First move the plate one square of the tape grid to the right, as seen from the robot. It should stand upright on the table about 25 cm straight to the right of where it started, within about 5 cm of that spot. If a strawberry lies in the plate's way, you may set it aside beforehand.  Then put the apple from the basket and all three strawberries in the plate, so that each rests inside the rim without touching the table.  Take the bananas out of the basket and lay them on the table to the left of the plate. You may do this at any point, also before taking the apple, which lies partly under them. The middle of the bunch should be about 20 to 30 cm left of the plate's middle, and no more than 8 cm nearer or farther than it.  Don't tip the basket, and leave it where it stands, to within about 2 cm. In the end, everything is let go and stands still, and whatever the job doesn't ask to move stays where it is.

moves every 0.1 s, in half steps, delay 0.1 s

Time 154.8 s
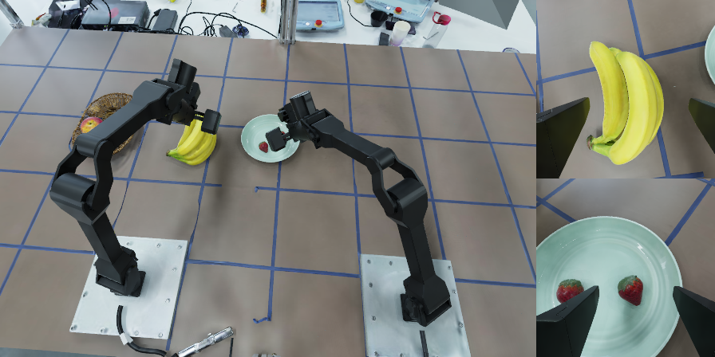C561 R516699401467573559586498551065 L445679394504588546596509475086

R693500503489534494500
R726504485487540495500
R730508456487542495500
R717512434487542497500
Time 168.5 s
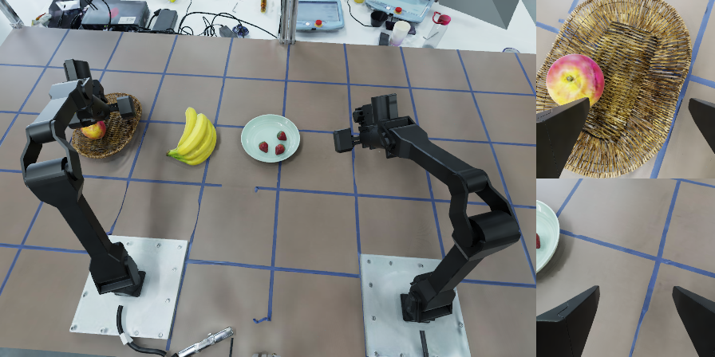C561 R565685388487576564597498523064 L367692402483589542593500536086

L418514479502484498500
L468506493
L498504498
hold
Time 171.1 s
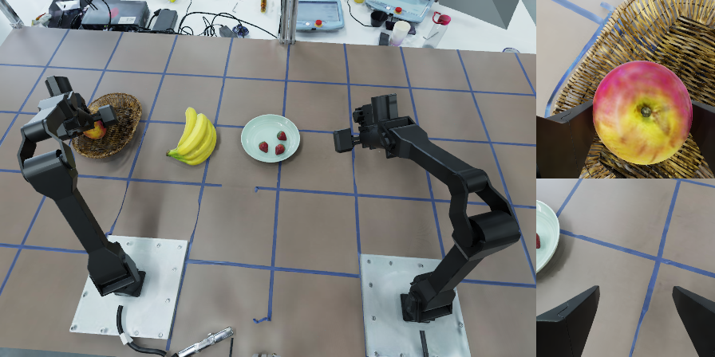C561 R565685388486576564597498523064 L354706406482589542591499542063

hold
hold
hold
L517490513502506500490
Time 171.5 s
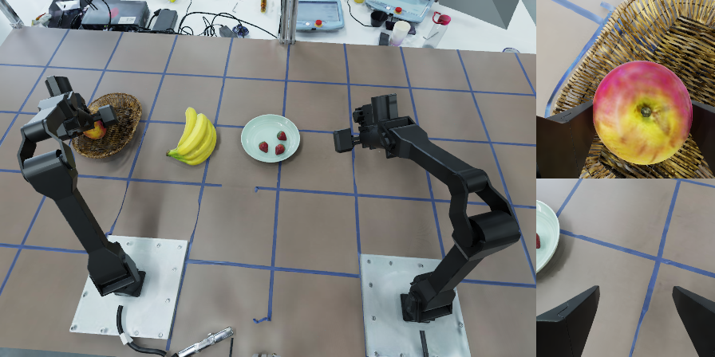C561 R565685388486576564597498523064 L354706406482589542591499542063

L563464546505522503490
L629430582510540508490
L695396605514558509490
L745378598517570511490
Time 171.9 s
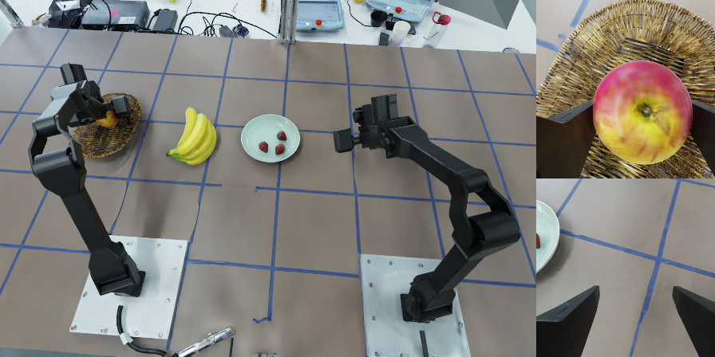C561 R565685388486576564597498523064 L371698417488587548597500525063

L772364572521574510490
L774370536521572510490
L751382505520564508490
L697404486517552504490
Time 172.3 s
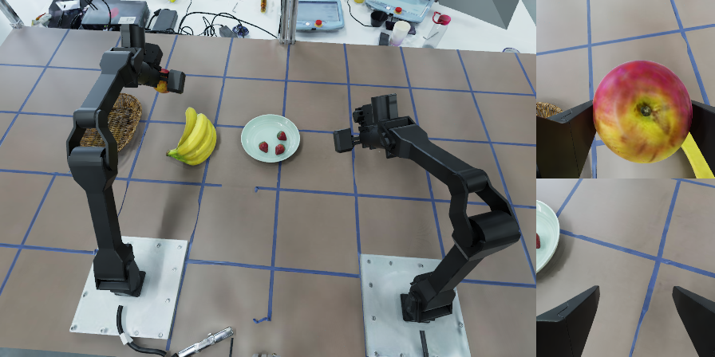C561 R565685388486576564597498523064 L430670430513578561595507470063

L619442482509532502490
L545474492504512501490
L507496496
L496502501
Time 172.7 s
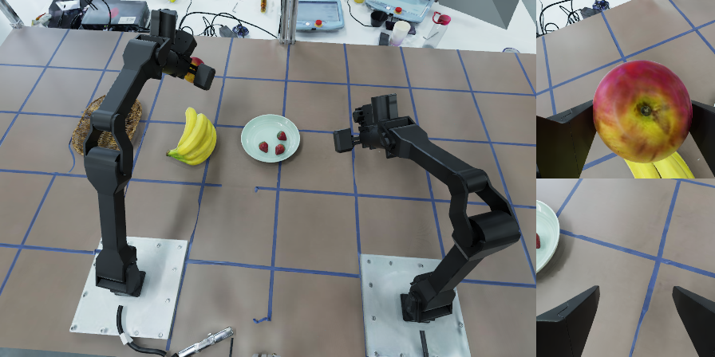C561 R565685388486576564597498523064 L445663428521576561590510457063

hold
hold
hold
hold
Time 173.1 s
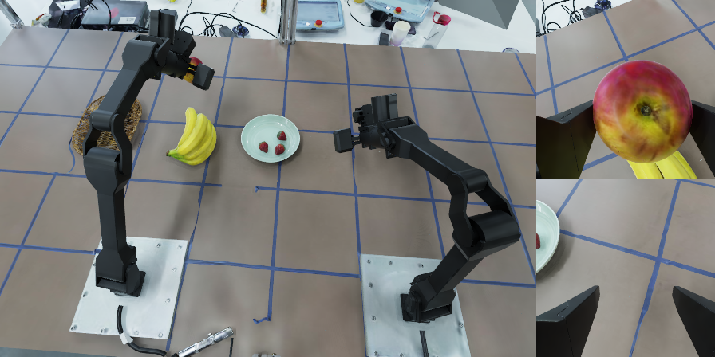C561 R565685388486576564597498523064 L444662428521576562590510457063

L534526499497508503490
L615590491491528506490
L705664465484550512490
L752712426479564515490
L656634444486540511490
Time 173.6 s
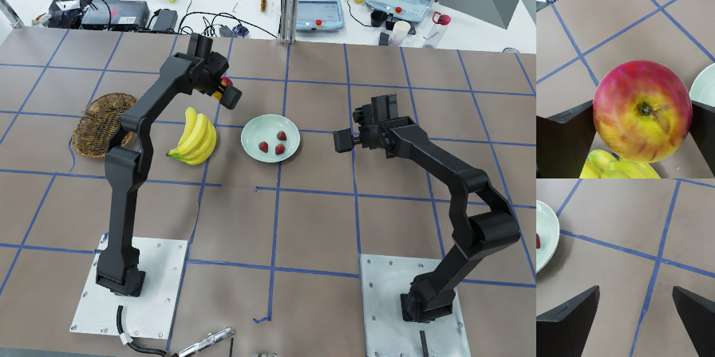C561 R565685388486576564597498523064 L478690420531583546573510432063

L621610437490534508490
L588584446493526508490
L559556462497516505490
L519520484496506501490
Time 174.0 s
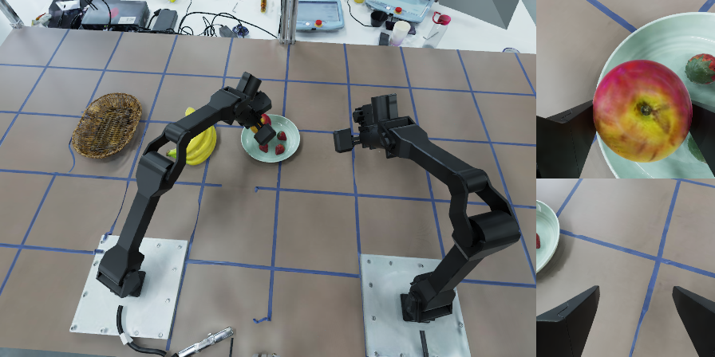C561 R565685388486576564597498523064 L496706410535586536559510420063

L493498504
hold
hold
hold
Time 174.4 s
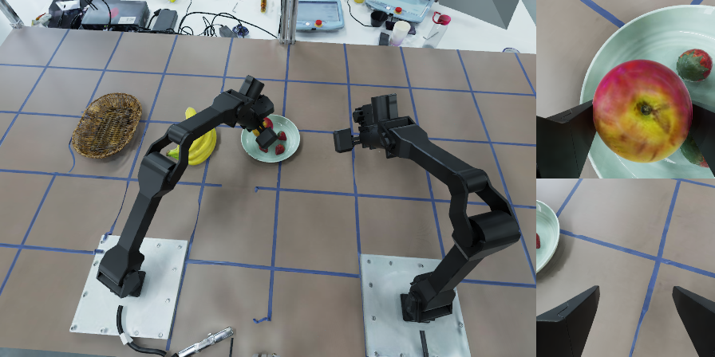C561 R565685388486576564597498523064 L496707409535587535559509420063

hold
hold
L502498500502500500524
L500500500500500500524
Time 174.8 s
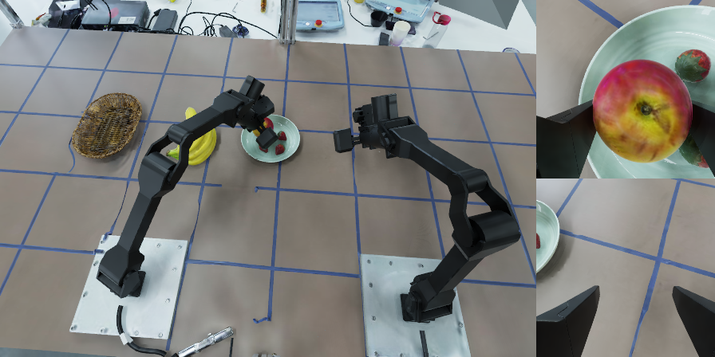C561 R565685388486576564597498523064 L496707409535587535559509420068

L500500500500500502517
hold
hold
hold
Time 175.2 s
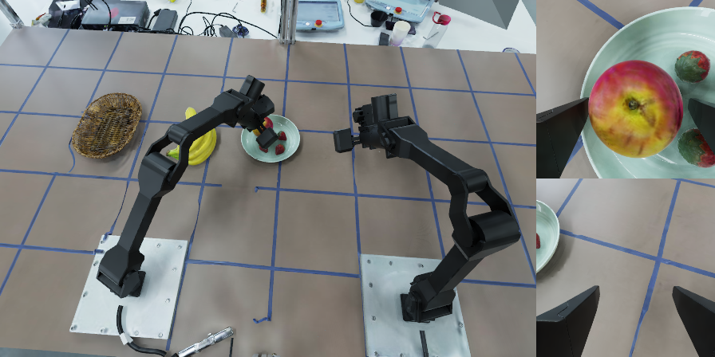C561 R565685388486576564597498523064 L496707409535587536559509420085

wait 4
L492474492
L471416471
L452374451
L455390455
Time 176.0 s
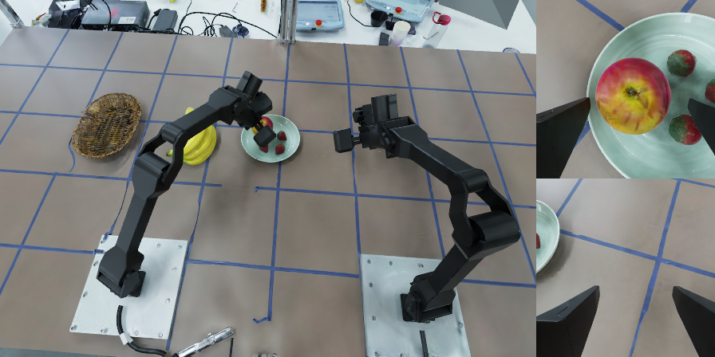C561 R565685388486576564597498523064 L493697406534587535559509420085

L478450476
L494494493
hold
hold
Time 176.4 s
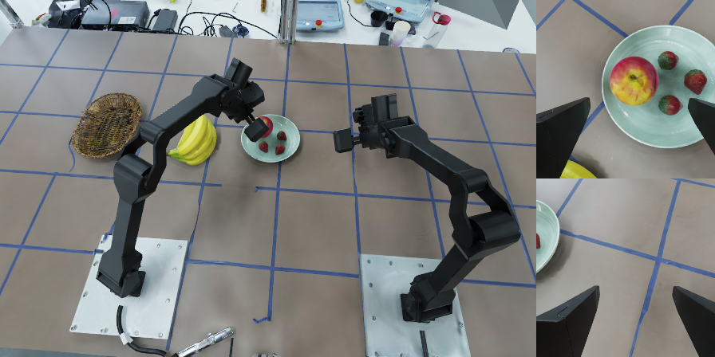C561 R565685388486576564597498523064 L489687402535587536559509420085

hold
hold
hold
hold
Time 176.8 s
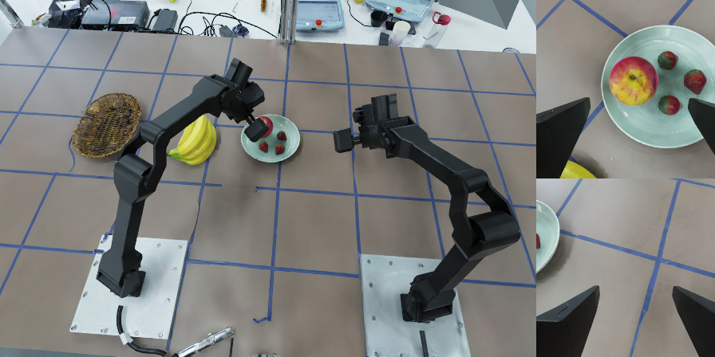C561 R565685388486576564597498523064 L489687402535587536559509420085

hold
hold
hold
hold
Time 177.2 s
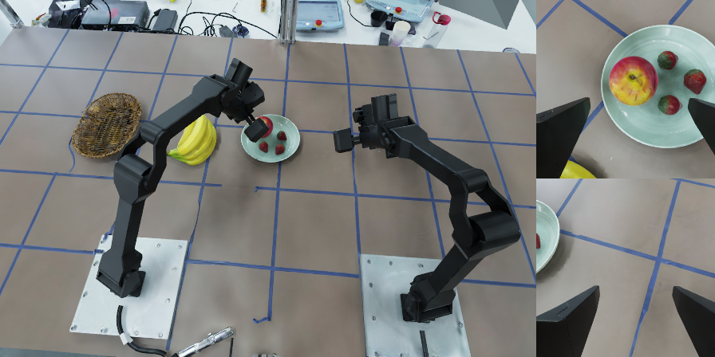C561 R565685388486576564597498523064 L489687402535587536559509420085

hold
hold
hold
hold
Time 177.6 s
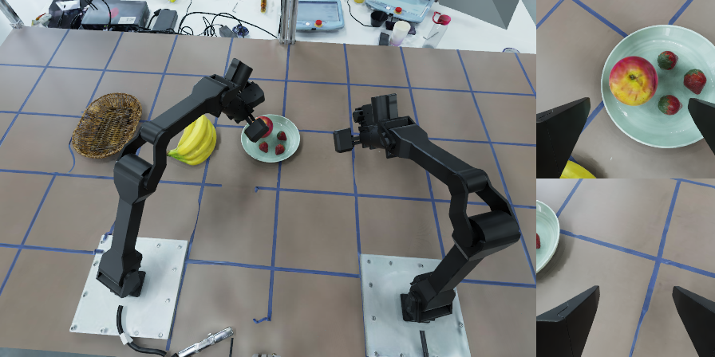C561 R565685388486576564597498523064 L489687402535587536559509420085

done
